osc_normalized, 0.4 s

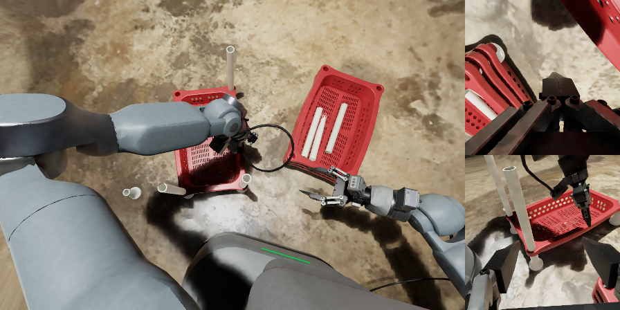R 273 11 299, 8 92 -38, 99 -11 -6, 71. L 409 187 156, 22 -34 -92, 44 87 -22, 0. Camera 156 204 903, 22 6 -97, 26 -97 0

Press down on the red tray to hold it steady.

[-0.046, 0.162, -0.025, 0.022, -0.018, 0.118, -0.39, -0.133, 0.326, -0.074, 0.032, -0.011, -0.037, 1.00]
